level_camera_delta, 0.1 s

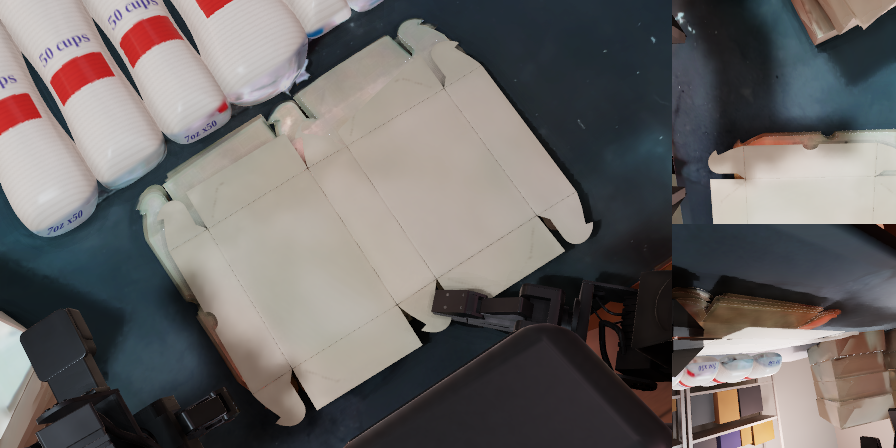R 123 1028 124, -96 18 20, -14 -97 21, 2. L -145 904 -14, 15 98 9, 84 -17 52, 97. Camera 1074, 0 98 20, 100 0 0

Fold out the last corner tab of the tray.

R490503515501500501499 L500500500500500500499
